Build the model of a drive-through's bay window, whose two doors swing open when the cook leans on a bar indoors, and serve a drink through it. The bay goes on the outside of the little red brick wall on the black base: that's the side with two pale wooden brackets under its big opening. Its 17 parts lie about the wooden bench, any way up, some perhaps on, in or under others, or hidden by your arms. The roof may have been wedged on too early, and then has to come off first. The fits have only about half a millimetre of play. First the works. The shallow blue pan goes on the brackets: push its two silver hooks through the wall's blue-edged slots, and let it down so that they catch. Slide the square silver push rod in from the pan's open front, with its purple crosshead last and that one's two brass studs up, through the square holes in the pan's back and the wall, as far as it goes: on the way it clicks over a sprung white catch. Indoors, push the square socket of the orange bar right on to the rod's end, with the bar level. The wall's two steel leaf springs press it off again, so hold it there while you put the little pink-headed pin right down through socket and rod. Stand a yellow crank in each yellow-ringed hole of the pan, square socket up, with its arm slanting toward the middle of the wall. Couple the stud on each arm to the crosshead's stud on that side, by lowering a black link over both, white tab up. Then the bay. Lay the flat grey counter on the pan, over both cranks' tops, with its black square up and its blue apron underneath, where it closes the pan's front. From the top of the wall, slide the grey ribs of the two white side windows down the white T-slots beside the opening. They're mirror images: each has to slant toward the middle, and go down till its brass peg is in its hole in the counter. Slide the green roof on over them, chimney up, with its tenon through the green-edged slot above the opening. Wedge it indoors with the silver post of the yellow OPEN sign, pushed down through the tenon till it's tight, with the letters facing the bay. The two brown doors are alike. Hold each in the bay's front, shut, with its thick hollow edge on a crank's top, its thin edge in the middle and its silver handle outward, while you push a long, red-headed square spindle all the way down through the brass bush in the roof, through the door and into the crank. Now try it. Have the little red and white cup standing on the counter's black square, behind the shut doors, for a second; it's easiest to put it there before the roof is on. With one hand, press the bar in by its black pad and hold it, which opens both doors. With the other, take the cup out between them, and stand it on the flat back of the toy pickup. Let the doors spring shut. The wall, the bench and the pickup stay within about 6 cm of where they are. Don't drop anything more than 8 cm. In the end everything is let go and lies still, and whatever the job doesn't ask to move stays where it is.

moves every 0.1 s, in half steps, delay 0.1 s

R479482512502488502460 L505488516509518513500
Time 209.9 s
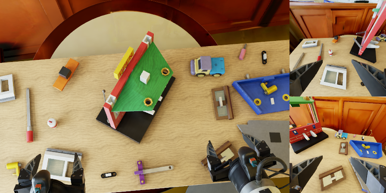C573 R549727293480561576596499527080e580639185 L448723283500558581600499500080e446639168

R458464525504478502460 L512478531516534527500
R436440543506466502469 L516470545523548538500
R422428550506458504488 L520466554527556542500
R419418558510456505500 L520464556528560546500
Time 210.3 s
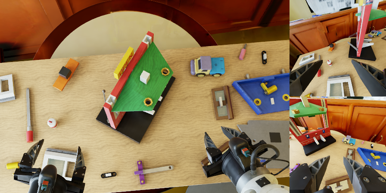C573 R536717299461559570588501547035e585641190 L451717291515547587591527470080e436640172

R419418558510456505500 L522460558528562548500
R419418560510456505500 L519460560528562548500
R419416562510456505500 L519460562530562549500
R423418560510458505500 L518464554532562547500
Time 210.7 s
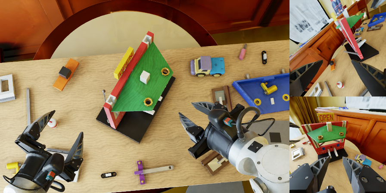C573 R519703308438555556568503573035e593646205 L456709303540538584554564445080e422641183

R427420560512460505500 L516466547534560547500
R444436550510468503500 L511476535541558545500
R461452541508478503500 L510482525545558542500
R480474524504488500500 L507490517545556542500
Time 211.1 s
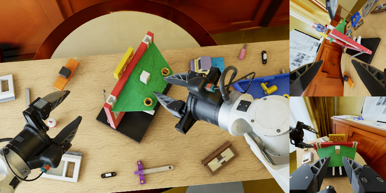C573 R506690317424550542549501587035e595650221 L460703309563532570504590456080e412641197

R495490512 L507488517545556542500
L509488515545558540500
L509486517545558540500
L507486519545556540500
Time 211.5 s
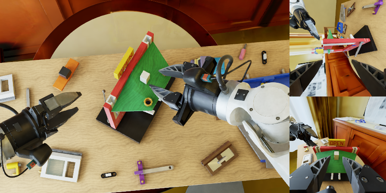C573 R506689318424550542548500588035e595650224 L462701311580533550464593495080e407640210

L507486517547556540500
L509486517547558542500
L509486517547558542500
L510480521547558540500
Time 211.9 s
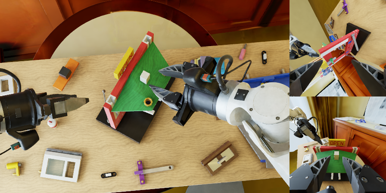C573 R506689318424550541548500588035e595650224 L464699313585545527447572545080e403636225

L511482519545558538500
L520474526542562531500
L530468530538566529500
L541458539538570525500
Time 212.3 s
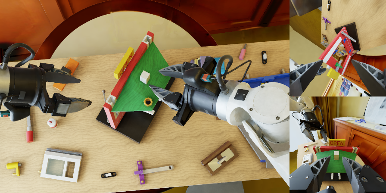C573 R506689318424550541548500588035e595650224 L468695317579561505464540584080e404632241

L543456542536572523500
L545456544534572523500
L543456544532570523500
L541458541532566523500e548434598
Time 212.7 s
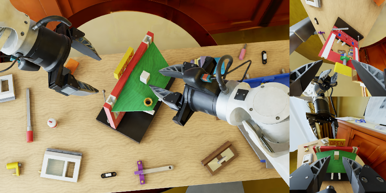C573 R506689318424550541548500588035e595650224 L477687324564575483510514598080e412625261

L539462539530562520500e549428588
L524470530524552520500
L520476524519540516500
L511488513509520507500
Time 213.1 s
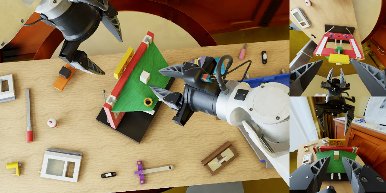C573 R506689318424550541548500588035e595650224 L483681329545586476546500589080e420615275

L504496506e505482510
L496502502e498486504
L494500502
hold
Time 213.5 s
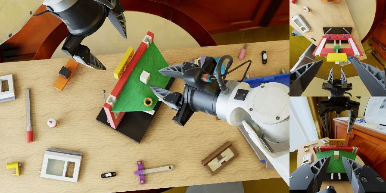C573 R506689318424550541548500588035e595650224 L484681330544586476548500588080e422613277

hold
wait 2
R494504504500502502500
R489510507
R485510509
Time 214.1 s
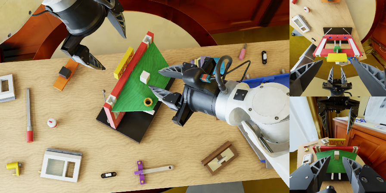C573 R505690318424550541548501588035e594651225 L484681330544586476548500588080e422613277

R483508511
R483506513
R483504513
R489502509
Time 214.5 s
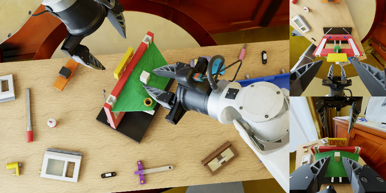C573 R502692320424550541548501588035e592652226 L484681330544586476548500588080e422613277

R491502507
R491504509
R489502509
R491500507
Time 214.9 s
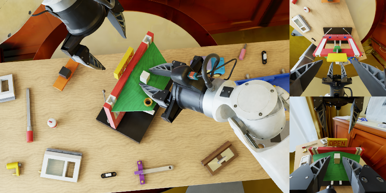C573 R500693321424550541548501588035e591653228 L484681330544586476548500588080e422613277

R494502506
R493502508
R491502507
R494500506
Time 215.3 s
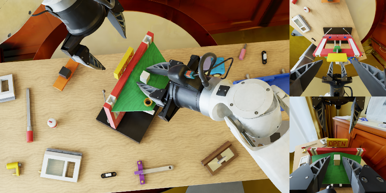C573 R499694322424550541548501588035e589654229 L484681330544586476548500588080e422613277

R498500504
R500498504502500500466
R500498502502500500466
R500498502502500500481
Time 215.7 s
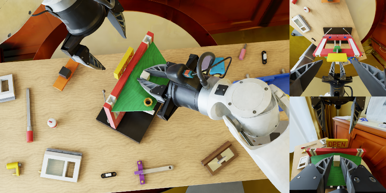C573 R498694322424550542548500588016e589654229 L484681330544586476548500588080e422613277

R498498500502500500486
R498498500500500500486
R498498500500500502486
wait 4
L504510498
L508518495500500502500
L511526491
